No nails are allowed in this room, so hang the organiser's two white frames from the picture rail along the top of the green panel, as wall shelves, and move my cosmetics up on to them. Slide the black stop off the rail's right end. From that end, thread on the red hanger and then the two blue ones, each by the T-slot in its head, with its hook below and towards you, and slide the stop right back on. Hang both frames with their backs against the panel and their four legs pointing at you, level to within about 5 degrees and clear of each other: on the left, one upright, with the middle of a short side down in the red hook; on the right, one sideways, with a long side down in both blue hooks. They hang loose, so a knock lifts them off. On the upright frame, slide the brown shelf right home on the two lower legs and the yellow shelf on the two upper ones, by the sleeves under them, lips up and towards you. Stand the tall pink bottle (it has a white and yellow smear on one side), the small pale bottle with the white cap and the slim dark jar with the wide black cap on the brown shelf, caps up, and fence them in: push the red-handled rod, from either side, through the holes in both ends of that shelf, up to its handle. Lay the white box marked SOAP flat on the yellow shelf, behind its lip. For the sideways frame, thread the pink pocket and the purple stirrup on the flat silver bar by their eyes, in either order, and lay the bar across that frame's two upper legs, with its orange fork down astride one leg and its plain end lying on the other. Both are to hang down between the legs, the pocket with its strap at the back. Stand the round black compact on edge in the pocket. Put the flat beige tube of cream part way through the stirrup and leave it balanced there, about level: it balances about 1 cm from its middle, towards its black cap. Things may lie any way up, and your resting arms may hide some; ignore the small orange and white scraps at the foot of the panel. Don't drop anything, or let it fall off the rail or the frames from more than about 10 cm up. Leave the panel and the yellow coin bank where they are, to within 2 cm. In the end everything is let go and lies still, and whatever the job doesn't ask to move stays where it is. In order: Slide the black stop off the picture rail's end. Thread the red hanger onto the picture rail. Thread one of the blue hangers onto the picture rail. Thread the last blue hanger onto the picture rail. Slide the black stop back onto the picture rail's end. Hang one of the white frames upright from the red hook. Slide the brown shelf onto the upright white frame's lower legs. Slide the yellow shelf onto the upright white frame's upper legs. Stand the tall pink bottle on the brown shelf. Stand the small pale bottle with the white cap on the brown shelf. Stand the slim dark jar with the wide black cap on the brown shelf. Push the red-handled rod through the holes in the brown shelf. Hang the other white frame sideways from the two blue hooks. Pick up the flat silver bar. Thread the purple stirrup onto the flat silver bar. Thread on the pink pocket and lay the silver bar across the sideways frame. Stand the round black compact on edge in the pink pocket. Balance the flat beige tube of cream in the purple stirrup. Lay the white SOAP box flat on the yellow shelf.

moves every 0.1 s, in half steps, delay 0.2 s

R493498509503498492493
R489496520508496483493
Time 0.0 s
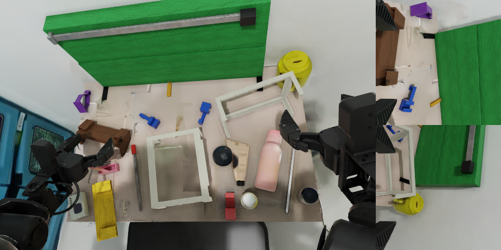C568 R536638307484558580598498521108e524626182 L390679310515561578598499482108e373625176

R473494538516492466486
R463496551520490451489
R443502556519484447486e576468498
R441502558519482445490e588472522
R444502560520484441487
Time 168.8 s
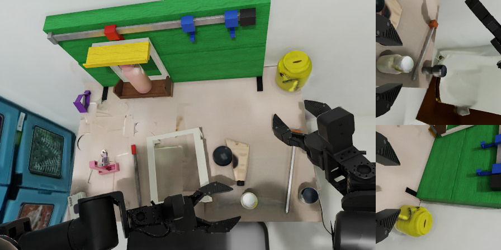C568 R530663313469556577593499538076e537618177 L493683256584550519522501402067e357631223

L527516506
L531518508
L534520510
L527516508
L521512505
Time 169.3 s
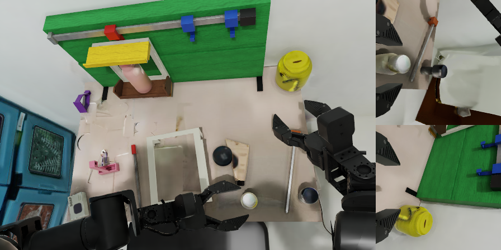C568 R530663313469556577593499538076e537618177 L499687258584550519522501402067e363633224

L512508502
L508504501
L504500501500498500482
L502500502500498500482
L502498500500500498460
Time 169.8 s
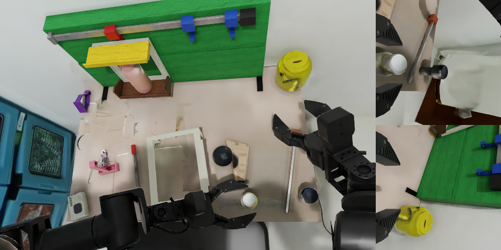C568 R530663313469556577593499538076e537618177 L503689259584550519522501402063e368635225

L502500500500500498460
L500500500500500500460
L500498500500500500473
L500498500500500500474
L500498500500500500474
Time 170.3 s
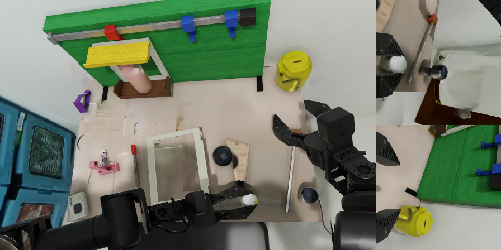C568 R530663313469556577593499538076e537618177 L503689259584550519522501402026e368635225

L500498500500500500474
L500488500
L500478500
L493452507500498498490
L486434516500494498490
L470420532502490498490
L457416538502488498490
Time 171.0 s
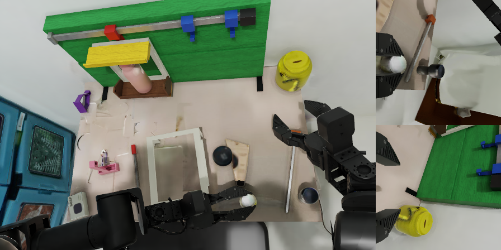C568 R530663313469556577593499538076e537618177 L502682260584551520523500403026e364634225

L435420553502484498490
L423424561502484498490
L409442571502484500490
L405450575502484498490e437468482
L398468580502484500490e439464480
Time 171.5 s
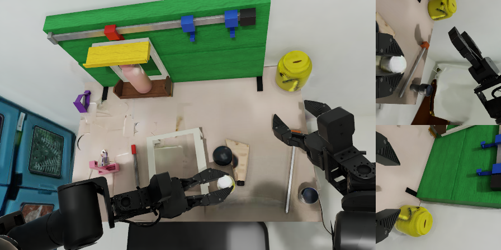C568 R530663313469556577593499538076e537618177 L487666270581551529533500406026e353629224

L398476578502486498490
L396486581502486500490
L396494581500486500490
L396502583500486500490
L394508585502486502490
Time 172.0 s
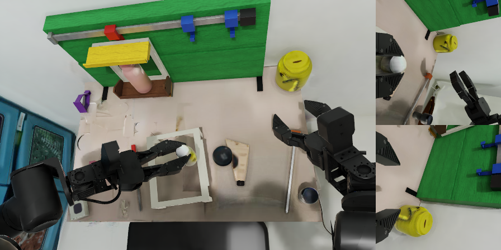C568 R530663313469556577593499538076e537618177 L459660291577550539545500411026e337618221

L396512583502486502490
L398516582502486500490e483480490
L398518584500486500490e491490493
L399520586500484500490
L401518590502484500490
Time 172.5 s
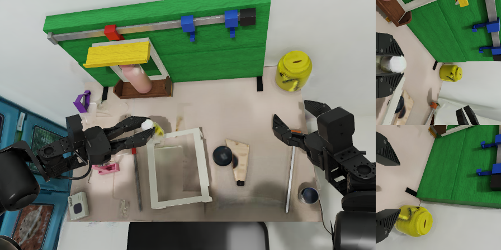C568 R530663313469556577593499538076e537618177 L433664312572550548555500416026e330611221

L401520590500486502490
L409514591502484500490
L418512592502484500490
L442510566502488500490
L460500550502492500490
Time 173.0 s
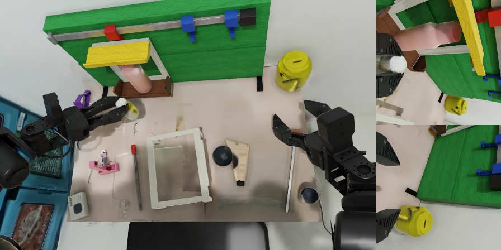C568 R530663313469556577593499538076e537618177 L412669331566551555564500423026e330611223

L483498522
L493496511
L501496504
L500494502
L500496502
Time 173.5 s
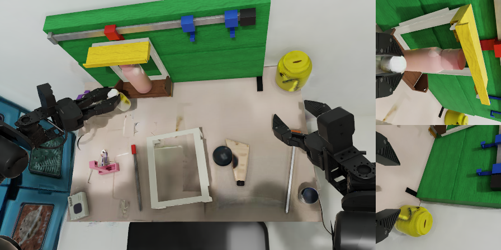C568 R530663313469556577593499538076e537618177 L405670339563551559568501426026e332613227

L500496502
L500496502
L500496502
L500496500
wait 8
L499500508
L500500514
L502500530
L504502542
L503502550
L502504548
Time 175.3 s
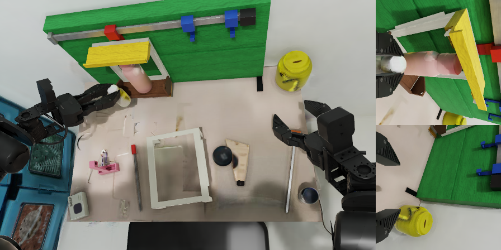C568 R530663313469556577593499538076e537618177 L406670344564550559568501426026e334614229

L503504534
L501506526
L501510524
L503508522
L502504514
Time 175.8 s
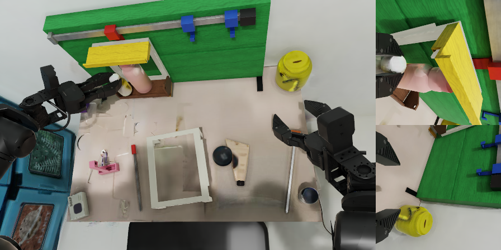C568 R530663313469556577593499538076e537618177 L406670353563550559568501426026e339616237

L503508508
L503514506
L503514504
L503512504
L502512502
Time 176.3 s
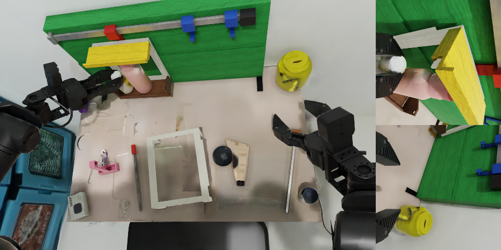C568 R530663313469556577593499538076e537618177 L406672356563550559568501427026e341618239

L504510499
L502508500
L504506499
L504504499
L504502499
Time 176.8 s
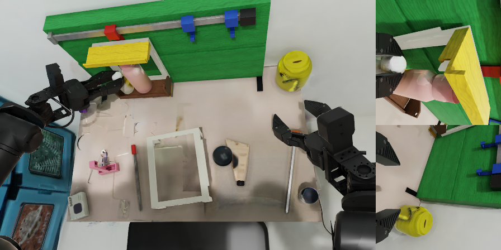C568 R530663313469556577593499538076e537618177 L406674356563550559568501427026e342618240

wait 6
R505496493501494492500 L500500500500500500523
R508494487500490484500 L498498500500500500523
R517490474502482467500 L493494495500500500520
R521486461502472453500 L488492489500500500509
R521488449501468447500 L475486479
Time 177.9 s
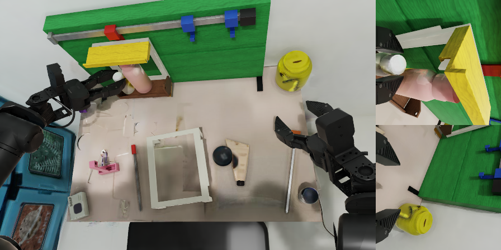C568 R532663311470558576590491543076e540614175 L406674356564550559568501426043e342618239

R519488445501466445500 L468480472
R516494437500466443500 L455476464500496500500
R514496436500466443500 L451474454498492500500
R509500432501466445500 L435476440496488503500
R507502432501466445500 L424476432497486504500
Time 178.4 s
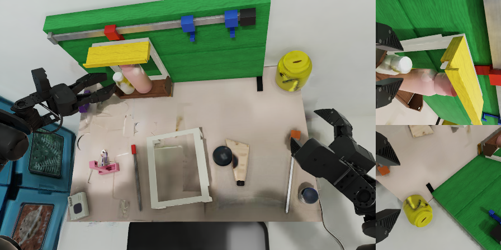C568 R537659299481569570559451564076e552597167 L399669350563550560569500427048e334613233

R505508429501468445500 L408484428495484507500
R503510429501468445500 L399486427495482505500
R499514430499466446500 L390496432495480505500e462426430
R495518430499466446500 L387508437493480505500e480448428
R493522430501468447500 L388520446493480505500
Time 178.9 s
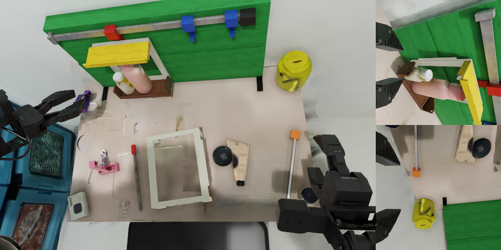C568 R540660281500573569499431573076e555576159 L373663332550554568580500440048e320596214

R491528431499468448500 L393528454495478505500
R491534435499468448500 L421530466495482505500
R492538439499468448500e479500481 L447524479496488503500
R492542443499470448500 L475510491
R493546446501470447500 L491506495
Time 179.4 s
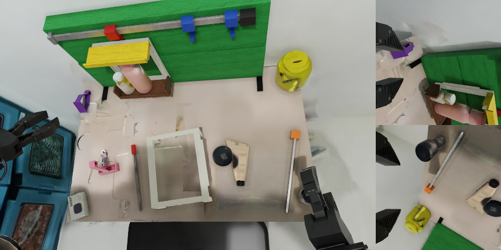C568 R540664267514568572448442563076e554568155 L352668323538558572588500453048e319590202

R494550454503470447500
R494556458501470447500
R494556471501472449500
R495556476502474451500
R496542486501480466500
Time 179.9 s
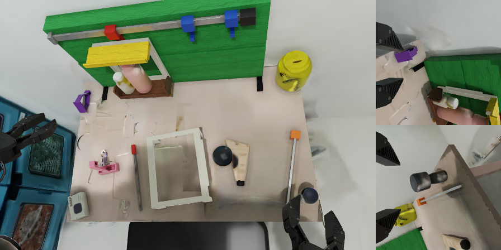C568 R538676256523557579411479541076e547575151 L350669322537559572589500454048e319591201

R499530492501488480500
R500512500503494490500
R500504502
R499498504
hold
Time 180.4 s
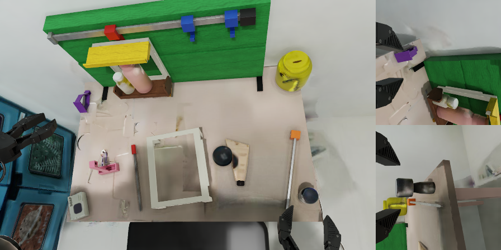C568 R537684252525550583404500528076e542583151 L350669322537559572589500454048e319591201

hold
R501500506
R501504510502502500500
R505512520
R508516527500504502500
R511516535
R511518539
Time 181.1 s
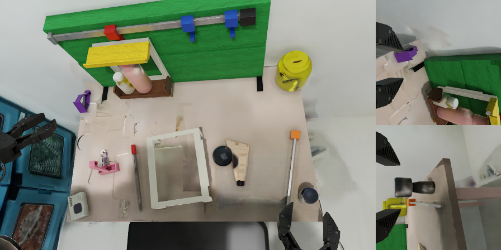C568 R538686255525550583404500529076e542585152 L350669322537559572589500454048e319591201

R509516533
R506512527
R504508516
R501504508
R501502504500500500479
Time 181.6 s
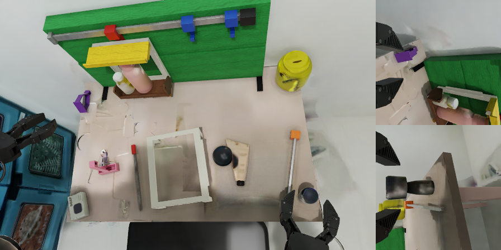C568 R540690262526550583405499531076e542591155 L350669322537559572589500454048e319590201

R499502504500500500479
R499502504500500500460
R500502502500500500460
R500502500500500500460
R500500500500500500464
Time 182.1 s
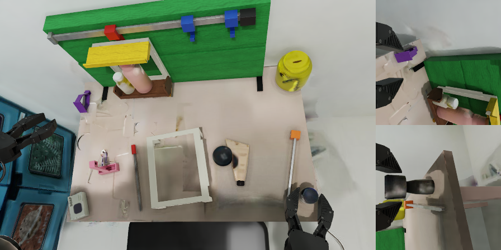C568 R540690263526550583405500531044e543592155 L350669322537559572589500454048e319590201

R500500500500500500471
R500500500500500500471
R500488502500500500471
R500476502
R491454507501500504490
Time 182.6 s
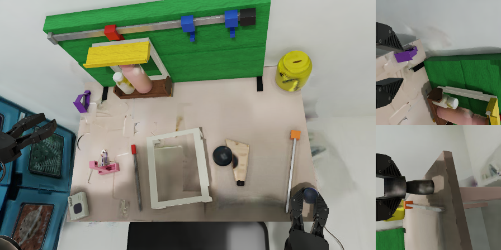C568 R540690263526550583405500531029e543591155 L350669322537559572589500454048e319590201

R483438510501498506490
R463424525501494508490
R446422534498492512490
R424422549500488516490
R411428556500486514490
